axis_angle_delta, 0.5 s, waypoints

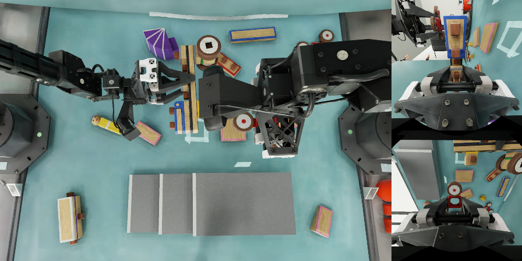R -13 -124 204, 0 -3 -100, 100 2 -1, 40. L 94 18 131, 7 -100 -1, 0 1 -100, 31. Camera -131 8 668, 21 -1 -98, 0 -100 1

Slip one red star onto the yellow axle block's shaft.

right position: 5.0 6.0 4.6; rotation: 0.74 0.13 0.66 1.8; gripper: 0.0
left position: 0.0 0.0 0.0; gripper: 0.0
